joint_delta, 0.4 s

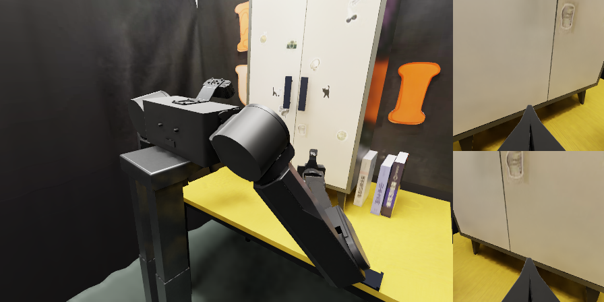R joints -28 25 42 -92 -36 -4 7, 655 -59 252, 82 57 0, 57 -82 0, 0. L joints 10 -24 -16 101 27 0 -13, 622 189 254, 94 -33 0, -33 -94 0, 0. Torso joints 40. Base. Camera -249 -508 663, 65 68 -34, 72 -69 0

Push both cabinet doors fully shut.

R501503498500502509498541 L499499501501500500500541 B500500500
